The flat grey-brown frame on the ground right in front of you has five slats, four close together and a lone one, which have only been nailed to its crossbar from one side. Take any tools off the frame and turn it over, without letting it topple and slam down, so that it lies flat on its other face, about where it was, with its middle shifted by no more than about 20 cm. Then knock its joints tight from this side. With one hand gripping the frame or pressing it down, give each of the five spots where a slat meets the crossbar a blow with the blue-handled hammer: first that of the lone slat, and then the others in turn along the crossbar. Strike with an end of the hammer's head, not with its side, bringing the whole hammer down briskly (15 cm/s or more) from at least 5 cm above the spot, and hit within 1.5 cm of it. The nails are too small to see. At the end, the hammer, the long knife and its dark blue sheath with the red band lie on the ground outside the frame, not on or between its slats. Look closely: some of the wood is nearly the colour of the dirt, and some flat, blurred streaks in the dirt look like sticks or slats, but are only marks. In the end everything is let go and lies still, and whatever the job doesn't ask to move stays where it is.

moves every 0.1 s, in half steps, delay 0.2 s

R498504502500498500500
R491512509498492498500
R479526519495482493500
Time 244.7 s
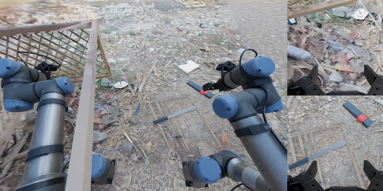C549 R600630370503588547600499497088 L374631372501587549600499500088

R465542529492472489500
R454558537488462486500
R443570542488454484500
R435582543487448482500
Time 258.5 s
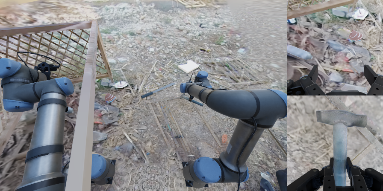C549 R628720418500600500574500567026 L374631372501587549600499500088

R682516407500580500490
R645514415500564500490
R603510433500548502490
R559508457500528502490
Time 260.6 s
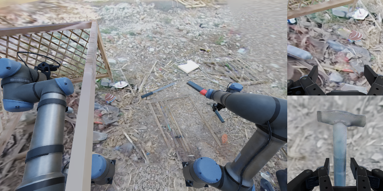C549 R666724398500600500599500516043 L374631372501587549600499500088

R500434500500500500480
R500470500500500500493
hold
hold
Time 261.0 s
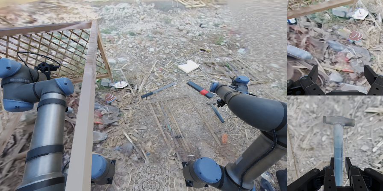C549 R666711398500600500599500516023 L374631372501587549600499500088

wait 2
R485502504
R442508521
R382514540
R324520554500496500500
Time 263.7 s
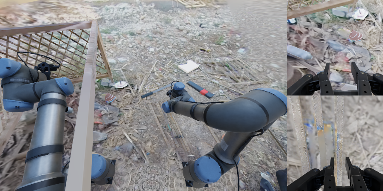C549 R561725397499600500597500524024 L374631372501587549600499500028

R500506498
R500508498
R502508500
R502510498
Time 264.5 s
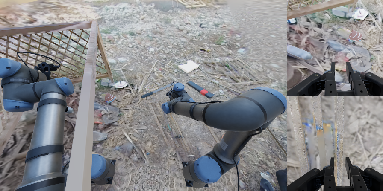C549 R561726397499600500597500524024 L374631372501587549600499500024

R502508500
R502510500
R502508498500502498500
R502508498
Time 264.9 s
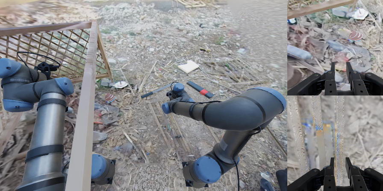C549 R561728397500600500597500524024 L374631372501587549600499500024

R500508498
R500506500
R500508500
R502508500
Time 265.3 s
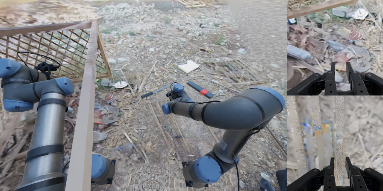C549 R561728397500600501597500523024 L374631372501587549600499500024

R502508500
R502508498
R502508498
R502510498
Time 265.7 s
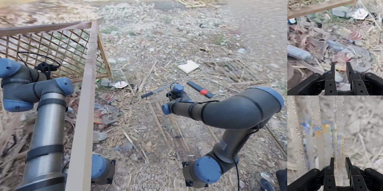C549 R561729397500600501597500523024 L374631372501587549600499500024

R502508500
R502508500
R502506500
R502506500
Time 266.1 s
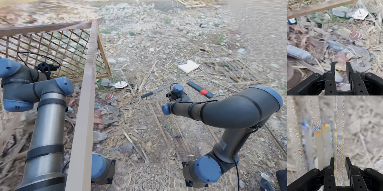C549 R561730397500600501597500523024 L374631372501587549600499500024

R502508500
R502508498
R502508498
R502508498
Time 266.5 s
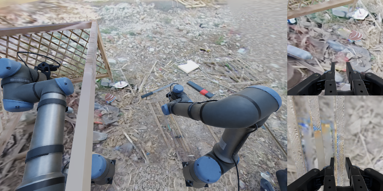C549 R561731397500600501597500523024 L374631372501587549600499500024

R500508500
R502508500
R502508500
R502508500
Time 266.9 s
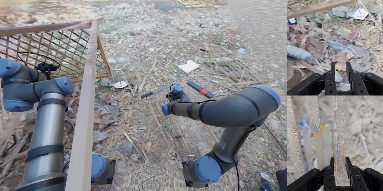C549 R561732397500600501597500523024 L374631372501587549600499500024

R500500500
R500500500
hold
hold
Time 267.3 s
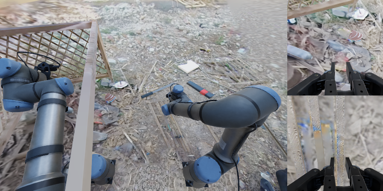C549 R561731397500600501597500523024 L374631372501587549600499500024

hold
hold
hold
R500500500502500500476
R500502500502500500476
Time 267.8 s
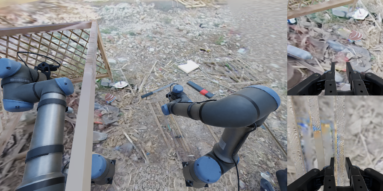C549 R561731397500600500597500523024 L374631372501587549600499500024

R500502500502500500476
R500502500500500500486
R500482500500500500486
R500462498500500502486
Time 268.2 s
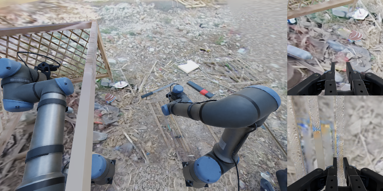C549 R561731397500600501597499523014 L374631372501587549600499500024

R510426504497502506490
R517408509496502512490
R538398518495504521490
R549404522496506528490
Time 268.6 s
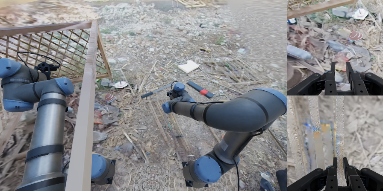C549 R562720397497600499597503522014 L374631372501587549600499500024

R559408527495508534490
R559408527495510534490
R559408527495510534490
R559408527495510534490
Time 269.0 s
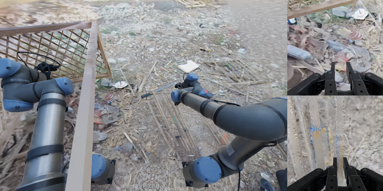C549 R571703402478597496596522518014 L374631372501587549600499500024

R559408527496508536490
R560410528496508536490
R561410526496508536490
R559412527496510538490
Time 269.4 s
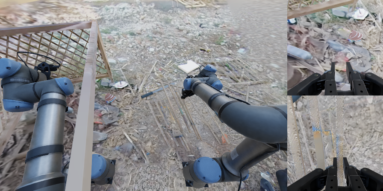C549 R584684407454589495588546510014 L374631372501587549600499500024

R559412527496510540490
R559412527498510542490
R559412525498510542490
R559416525500510542490
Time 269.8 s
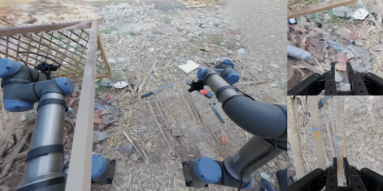C549 R594667412433574497574567504014 L374631372501587549600499500024

R555422525500510542490
R551426524501510543490
R547434521501512543490
R546438519501512543490
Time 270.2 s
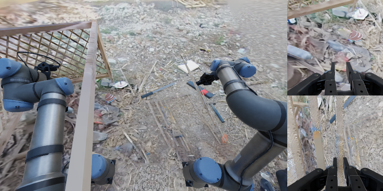C549 R603654416417556501556583500014 L374631372501587549600499500024

R540446516501512543490
R536450518503510543490
R522472512502506527490
R511490508502502510490
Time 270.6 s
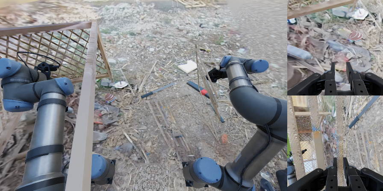C549 R610643418405531508531595498014 L374631372501587549600499500024

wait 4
L503502509500500498500
L509508536504496490500
L519518574507492479500
L531530612509490467500
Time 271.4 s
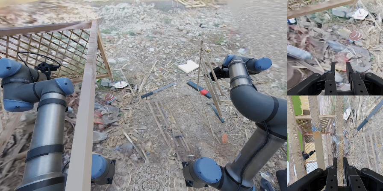C549 R612641419404527509527596498014 L375631374502587549600497500024

L541542638508488459500
L551552656510488451500
L561564665507486442500
L570578665506486438500
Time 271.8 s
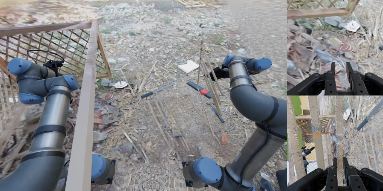C549 R612641419404527509527596498014 L381638398519581555596473507024

L577588658500488433500
L580596640498492433500
L581602620492494432500
L580602597490496436500
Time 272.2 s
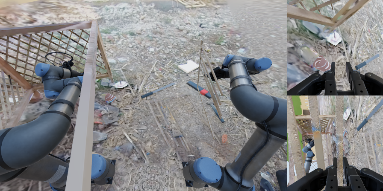C549 R612641419404527509527596498014 L397656429549564559572432514024

L576602574487500441500
L571598551486504445500
L562588532485504453500
L550572516486504461500
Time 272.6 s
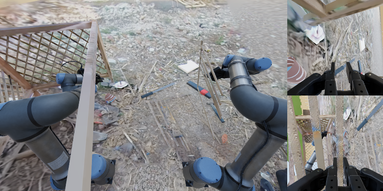C549 R612641419404527509527596498014 L409672442568549555546413519024

L538556506488504472500
L522534501495504483500
L510516502497502493500
L504502503
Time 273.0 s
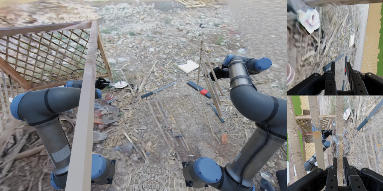C549 R612641419404527509527596498014 L416683443578538550528407525024

hold
hold
hold
hold
